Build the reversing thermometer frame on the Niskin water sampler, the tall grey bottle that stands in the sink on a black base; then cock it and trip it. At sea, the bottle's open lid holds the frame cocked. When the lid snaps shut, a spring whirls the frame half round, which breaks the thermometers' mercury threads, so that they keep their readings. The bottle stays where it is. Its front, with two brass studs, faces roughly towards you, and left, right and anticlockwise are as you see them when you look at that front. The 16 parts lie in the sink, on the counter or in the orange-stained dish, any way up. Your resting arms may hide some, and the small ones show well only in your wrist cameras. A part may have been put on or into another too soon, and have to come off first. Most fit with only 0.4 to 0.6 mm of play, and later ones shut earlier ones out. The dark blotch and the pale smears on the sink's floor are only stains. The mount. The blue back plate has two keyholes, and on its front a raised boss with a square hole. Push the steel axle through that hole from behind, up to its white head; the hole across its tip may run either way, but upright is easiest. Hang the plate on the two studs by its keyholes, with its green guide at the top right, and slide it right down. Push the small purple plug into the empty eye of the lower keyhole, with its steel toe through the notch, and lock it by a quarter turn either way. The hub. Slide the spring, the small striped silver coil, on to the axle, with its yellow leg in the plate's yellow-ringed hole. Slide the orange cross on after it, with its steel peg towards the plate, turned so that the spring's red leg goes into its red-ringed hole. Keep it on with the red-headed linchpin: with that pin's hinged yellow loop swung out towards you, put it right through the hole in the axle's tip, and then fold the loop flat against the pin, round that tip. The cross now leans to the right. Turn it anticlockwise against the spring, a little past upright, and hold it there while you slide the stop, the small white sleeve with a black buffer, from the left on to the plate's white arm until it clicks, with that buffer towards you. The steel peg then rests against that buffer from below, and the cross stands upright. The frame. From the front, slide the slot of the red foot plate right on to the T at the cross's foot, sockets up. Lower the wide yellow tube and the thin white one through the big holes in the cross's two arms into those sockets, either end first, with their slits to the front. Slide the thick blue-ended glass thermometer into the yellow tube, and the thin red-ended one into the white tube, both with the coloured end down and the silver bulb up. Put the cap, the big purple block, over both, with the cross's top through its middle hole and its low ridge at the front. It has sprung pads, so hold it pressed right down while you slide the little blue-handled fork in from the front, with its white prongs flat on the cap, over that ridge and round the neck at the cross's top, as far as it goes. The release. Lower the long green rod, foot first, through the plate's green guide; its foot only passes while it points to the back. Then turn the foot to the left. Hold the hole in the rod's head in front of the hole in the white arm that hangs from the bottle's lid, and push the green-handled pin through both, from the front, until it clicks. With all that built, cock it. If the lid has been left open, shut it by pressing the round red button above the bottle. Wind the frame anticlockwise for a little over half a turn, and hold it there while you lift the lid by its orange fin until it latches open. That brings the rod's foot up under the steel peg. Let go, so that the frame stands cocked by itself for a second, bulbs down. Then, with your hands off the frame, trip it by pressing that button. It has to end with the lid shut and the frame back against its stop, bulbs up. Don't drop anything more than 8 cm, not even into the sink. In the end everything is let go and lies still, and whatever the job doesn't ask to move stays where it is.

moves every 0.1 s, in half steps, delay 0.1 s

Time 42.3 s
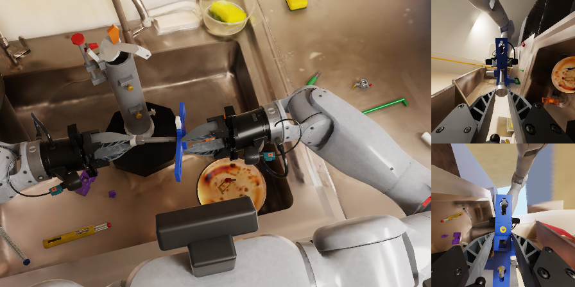C564 R484690341403500475495402517030e605689306 L461692346596499528506598483020e384652262

Re503492506
hold
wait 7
L502500500
L506500501
L506500501
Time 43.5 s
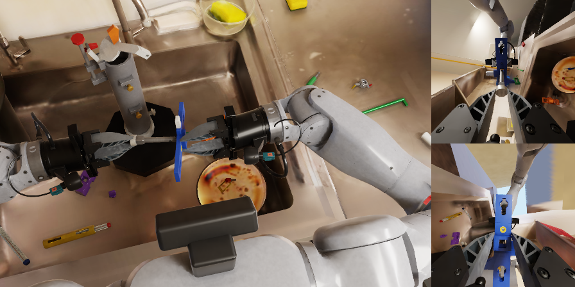C564 R484690341403501475495402517030e605688306 L462692346596499528506598483020e384652262

L506500499
L506500501
L506500501
L506502501
L508502499
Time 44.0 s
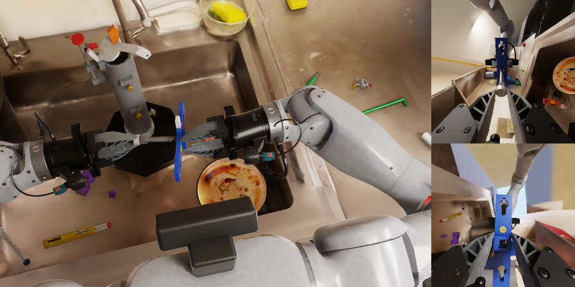C564 R484690341403501475495402517030e605688306 L464692346596499528506598483020e384652262

L508500499e501490510
L508500499e501490512
L508500501
L506498501
L506500501
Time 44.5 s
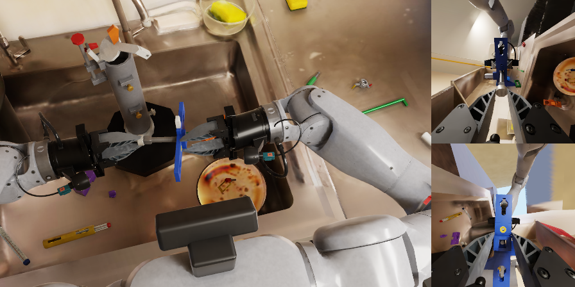C564 R484690341403501475495402517030e605688306 L465692346596499528506598483020e384650263

L506500501
L506502499
L506502499
L508500501
L506500501
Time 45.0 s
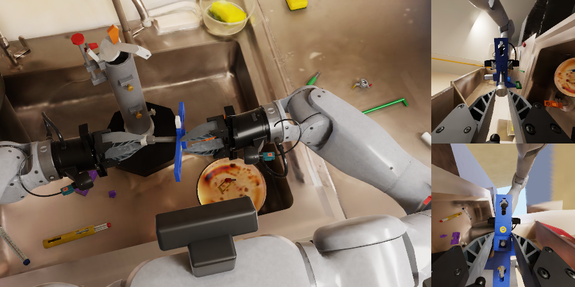C564 R484690341403501475495402517030e605688306 L467691346596499528506598483020e384650264

L506502499
L506502501
L508502499e501490512
L508502499e501490512
L508498499
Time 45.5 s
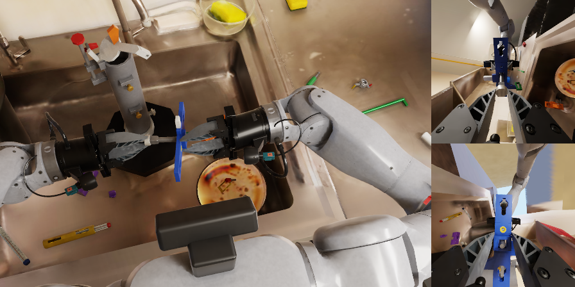C564 R484690341403501475495402517030e605688306 L469692346596499528506598483020e384649265

L504498500
L504500500
L506502501
L508502501
L508502499
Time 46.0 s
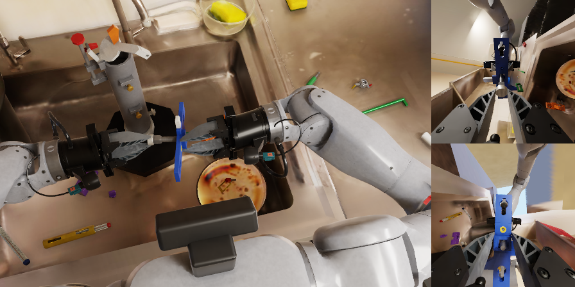C564 R484690341403501475495402517030e605688306 L470691346596499528506598483020e384649266

L508500499
L506502499
L506502501
L506502501
L508502499
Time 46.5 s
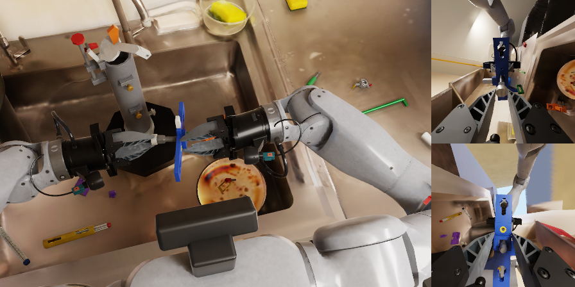C564 R484690341403501475495402517030e605688306 L472691346596499528506598483020e384648267

L508502499e501492512
L508502499e503490512
L506500501
L506498501
L506498501
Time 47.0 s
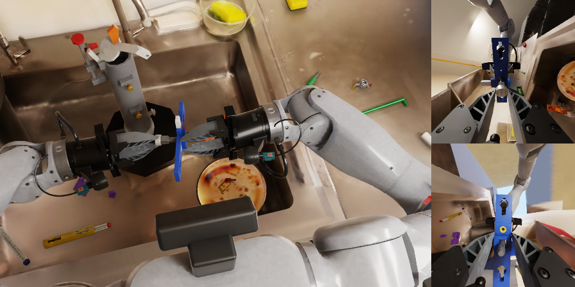C564 R484690341403501475495402517030e605688306 L474691346596499528506598483020e385647268

L506500499
L506500499
L508500501
L506502501
L506502499
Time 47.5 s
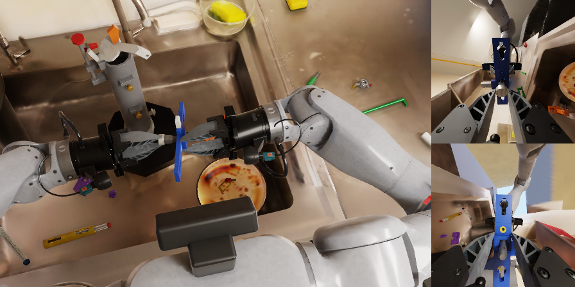C564 R484690341403501475495402517030e605688306 L475691346596499528506598483020e385647269

L506502499
L508502499
L508502501
L508502499
L506502499
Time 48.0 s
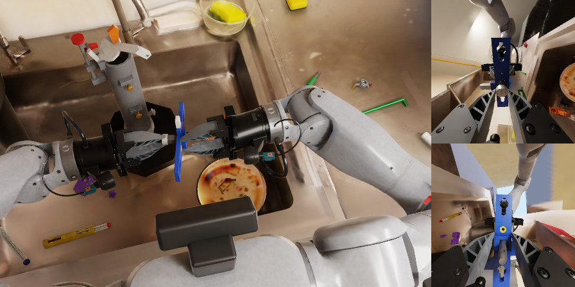C564 R484690341403501475495402517030e605688306 L477691346596499528506598483020e385647270

L506500499
L506500501e503492512
L506500501e503492512
L506500499
L506500499
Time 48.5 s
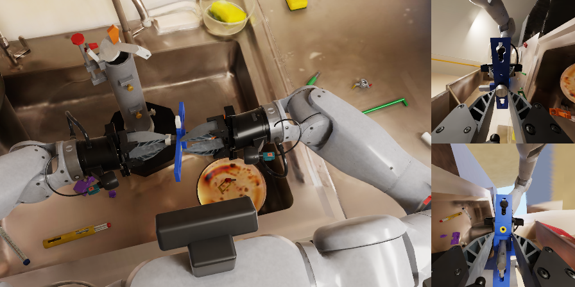C564 R484690341403501475495402517030e605688306 L478691346596499528506598483020e385646272

L508500499
L510500499
L510500499
L510500499
L508500499
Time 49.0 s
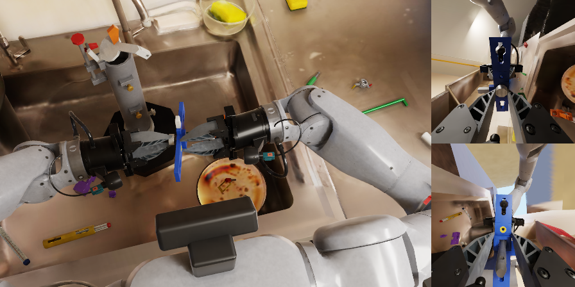C564 R484690341403501475495402517030e605688306 L480691346596499528506598483020e385645272

L506500499
L506500499
L508500499
L508500499
L506500499
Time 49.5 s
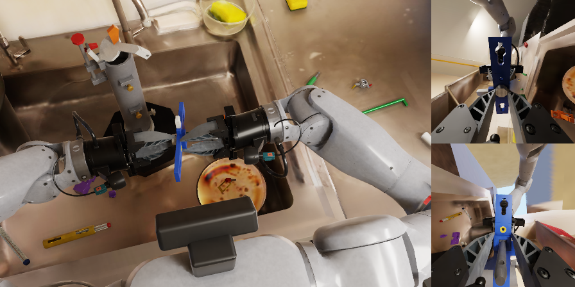C564 R485690341403501475495402517030e605688306 L481691346596499528506598483020e386645273

L504500498
L504498496
L500500500
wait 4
L498500500500500500514
L498500500500500500510
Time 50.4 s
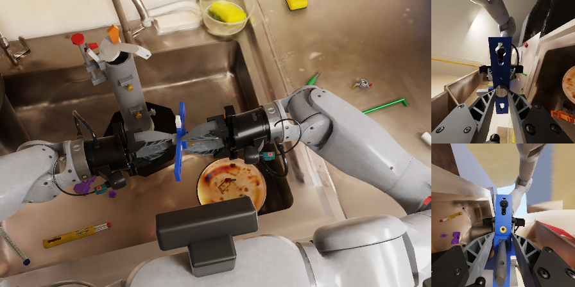C564 R485690341403501475495402517030e605688306 L482691347596499528506598483021e385645273

L486500497500500500507
L474502496
L466502499
L466504497
L466504497
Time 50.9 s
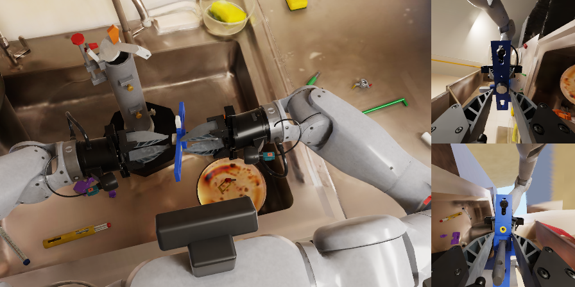C564 R484690341403501475495402517030e605688306 L477691345596499527506598483029e385646269

L468502497
L446480501
L421458503
L414440515
L420426519
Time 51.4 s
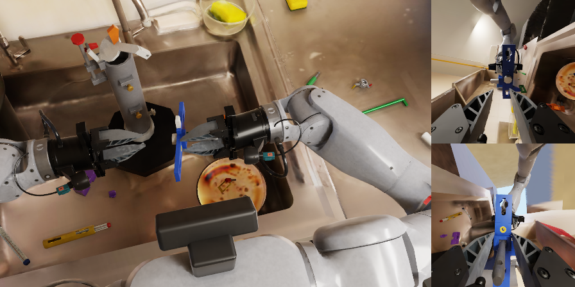C564 R484690341403501475495402517030e605688306 L463684345596499526506598482029e385642263

L424420520
L426422520
L447454511501498508500e537372541
L467484507499496510500e523434516
L490502501
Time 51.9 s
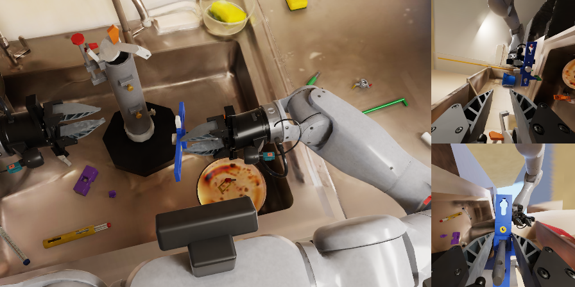C564 R484690341403501475495402517030e605688306 L450670348596499528506598483029e388626265

L496502500
hold
hold
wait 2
R493508509512508499490
R485514517526514498490
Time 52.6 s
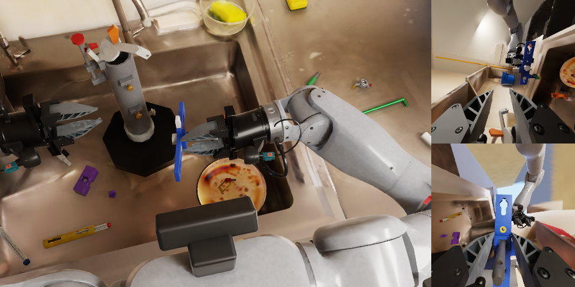C564 R484692342403503477494401513030e604689305 L450670348596499528506598483029e389624265

R482512519530516501490
R482512519532518501490
R483512517530518501490e499510484
R483512517530518501490e501506488
R483518517531518495490
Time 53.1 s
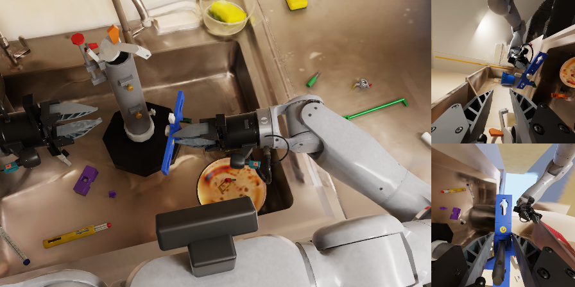C564 R479696348401509496492402484030e603694301 L450670348596499528506598483029e389624265

R483516515529518492490
R483512515529516492490
R483514517531516493490
R481514516531518493490
R479514514529518492490
